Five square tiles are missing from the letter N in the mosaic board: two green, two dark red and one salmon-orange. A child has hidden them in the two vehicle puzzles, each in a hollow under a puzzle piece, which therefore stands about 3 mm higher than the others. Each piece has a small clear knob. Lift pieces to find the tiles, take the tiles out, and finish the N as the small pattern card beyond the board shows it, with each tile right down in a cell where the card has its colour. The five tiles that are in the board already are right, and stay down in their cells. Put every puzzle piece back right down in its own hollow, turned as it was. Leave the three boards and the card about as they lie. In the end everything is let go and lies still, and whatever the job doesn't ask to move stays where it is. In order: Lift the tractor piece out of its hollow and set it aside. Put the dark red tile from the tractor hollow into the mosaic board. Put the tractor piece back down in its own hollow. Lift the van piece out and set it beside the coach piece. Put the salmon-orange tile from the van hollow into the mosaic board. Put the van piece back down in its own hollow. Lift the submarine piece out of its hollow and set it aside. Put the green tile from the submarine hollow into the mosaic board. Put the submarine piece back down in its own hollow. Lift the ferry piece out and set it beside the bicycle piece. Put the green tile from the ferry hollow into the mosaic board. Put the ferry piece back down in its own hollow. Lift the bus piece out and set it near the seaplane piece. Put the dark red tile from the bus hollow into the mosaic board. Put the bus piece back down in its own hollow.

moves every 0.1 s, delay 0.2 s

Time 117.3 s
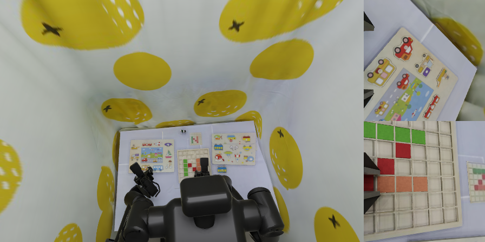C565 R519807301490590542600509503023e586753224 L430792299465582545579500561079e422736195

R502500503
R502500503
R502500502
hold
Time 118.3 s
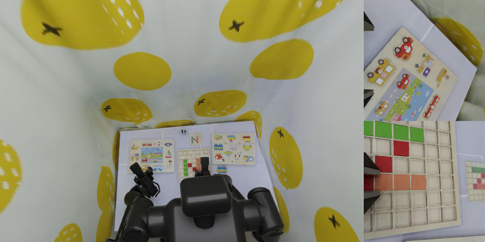C565 R520807301490590542599510503026e588753225 L430792299465582545579500561079e422736195

R499498499
R499492499500500500513
R498486499500500501512e503500504
R498483500500500501521e503500504
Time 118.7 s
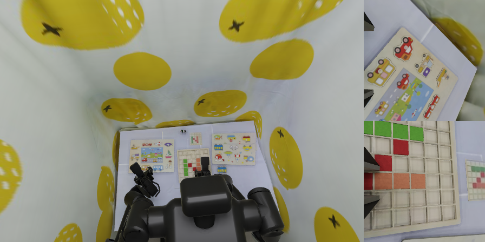C565 R521806301491590542600509503038e588753226 L430792299465582545579500561079e422736195

R499483501500500500515
R498489500500500500510
R498495501
hold
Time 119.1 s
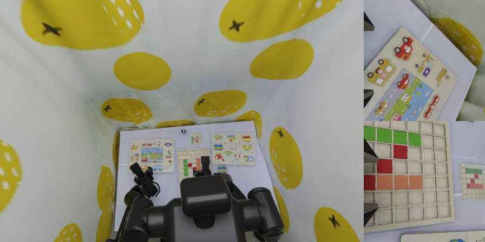C565 R520801301490590541600509503058e588753226 L430792299465582545579500561079e422736195

hold
R505499500501502500500
R511499501502504499500
R528500502503509497500
R540500503505512496500
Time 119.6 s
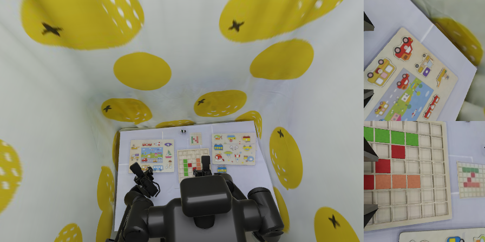C565 R522800302492590543600508500059e590752224 L430792299465582545579500561079e422736195

R554501502506516495500
R561501501507519494500
R557501501506518494500e506483469
R549501500505515495500e500486474
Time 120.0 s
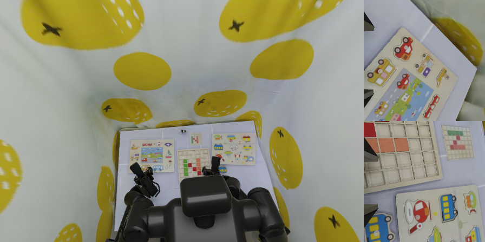C565 R543800305509585552598503478059e595747217 L430792299465582545579500561079e422736195

R533500500503511497500
R521500499502507498500
R509500500501503500500
R502500499
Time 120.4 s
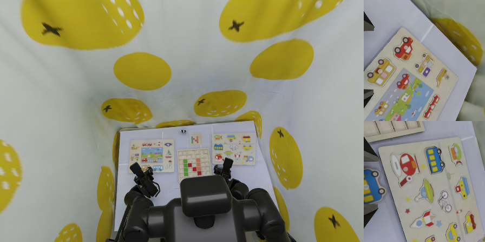C565 R557800305522581554593499463059e596743210 L430792299465582545579500561079e422736195

hold
hold
hold
hold
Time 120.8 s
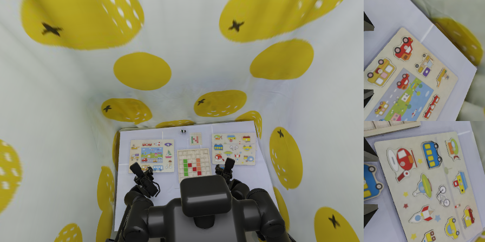C565 R558800305522581554593500462059e596742209 L430792299465582545579500561079e422736195

R500504499500500500489
R500508500500500500489
R499516500500500499470
R498520500500500499476
R498517500500500500479
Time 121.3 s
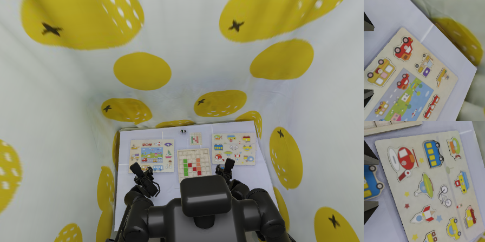C565 R558803305523581554593499462043e596742209 L430792299465582545579500561079e422736195

R499511500500500500490
R499505501500500500489
R499502501500500500492
R499501501500500501484
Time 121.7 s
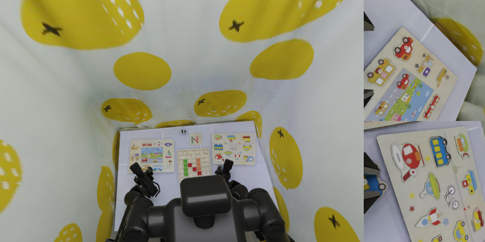C565 R558808305523581554593499462021e595743209 L430792299465582545579500561079e422736195

R499501500500500501488
R500501500500500500493
hold
hold
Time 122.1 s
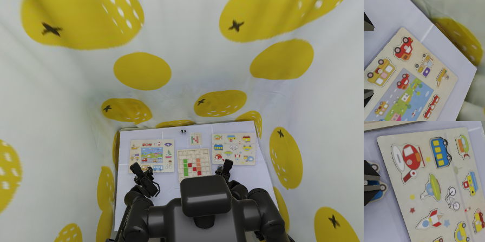C565 R558808305522581554593500462006e595743209 L430792299465582545579500561079e422736195

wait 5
R500494500500500500495
R500488500500500500495
R500479502501500500495
R500474503501500500505
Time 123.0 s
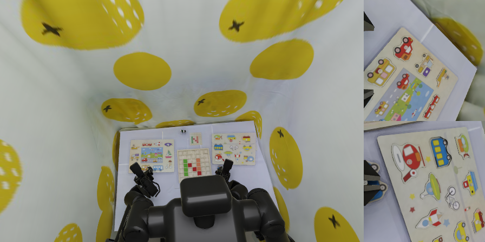C565 R558805305523581554593499462006e595743210 L430792299465582545579500561079e422736195

R499480513
R499488522
R500493537
R499496546
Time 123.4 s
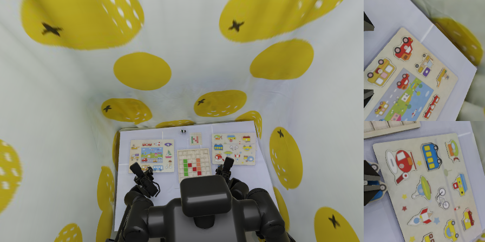C565 R557799309522581554593499463006e594745214 L430792299465582545579500561079e422736195

R499496558e481525548
R498496563
R499495556
R500495545
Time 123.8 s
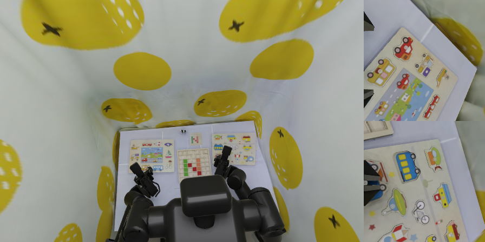C565 R556799331522581553593499463006e589753230 L430792299465582545579500561079e422736195

R500503529
R500510520
R499514510e505499511
R498513504e507498507
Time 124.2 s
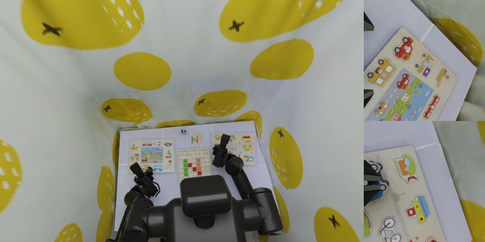C565 R556801342523581554593499462006e586756240 L430792299465582545579500561079e422736195

R499508500
R499502500
hold
hold
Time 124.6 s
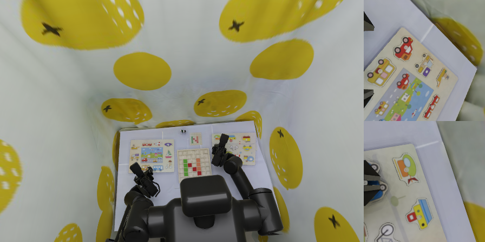C565 R556805343523581554593499462006e587756242 L430792299465582545579500561079e422736195

R499500499500501500500
R499502499500502500500
R499503499
R499503498
R500502499e507498502
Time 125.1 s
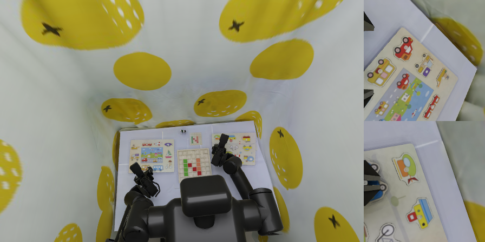C565 R556805343524581554592499461006e587756242 L430792299465582545579500561079e422736195

R499503500e508498503
R500502501
R499502501
hold
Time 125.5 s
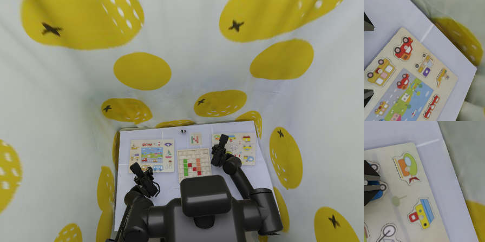C565 R556807343524581553592499461006e588755243 L430792299465582545579500561079e422736195

hold
hold
hold
R500500500500500501515
R500500500500500501515
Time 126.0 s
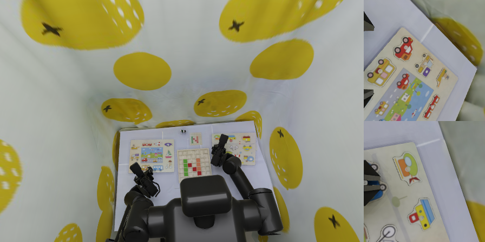C565 R555807343524581553592499461008e588755243 L430792299465582545579500561079e422736195

R501499499500500500512
R501499499
R501492500500500500511
R501486500500500500511
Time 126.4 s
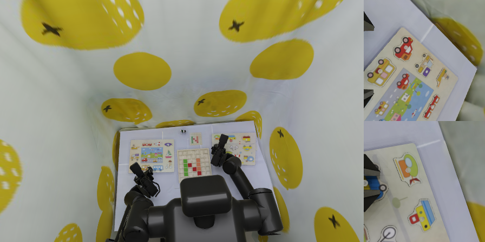C565 R555807343523581554592500461020e588755243 L430792299465582545579500561079e422736195

R502478497500501500527
R502473494500501500522
R502473485501500500535
R503476476501500500525
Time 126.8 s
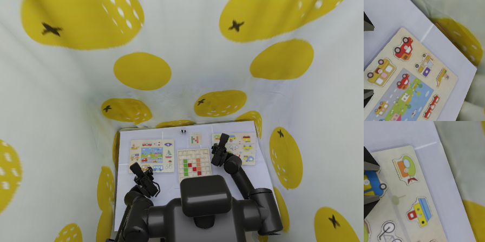C565 R555799341523582553592499460046e589755242 L430792299465582545579500561079e422736195

R502484477500500500524
R502489483500500500513
R502494491500500499507
R502498497
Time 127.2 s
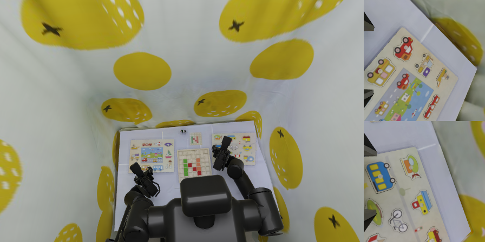C565 R556792333523581554592500461078e591754237 L430792299465582545579500561079e422736195

hold
hold
hold
hold
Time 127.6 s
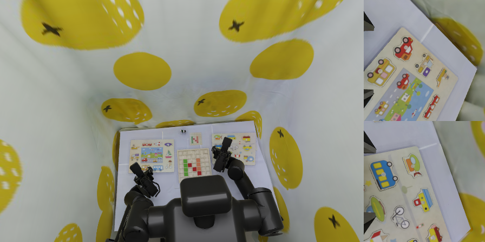C565 R556792333523581554592500461078e591754236 L430792299465582545579500561079e422736195

hold
hold
hold
hold
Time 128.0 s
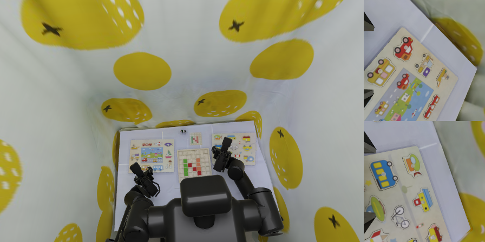C565 R556792333523581553592499461078e591754236 L430792299465582545579500561079e422736195

hold
hold
hold
hold
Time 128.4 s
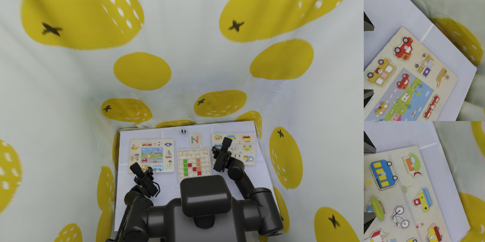C565 R556792333524581553592499461078e591754236 L430792299465582545579500561079e422736195

done
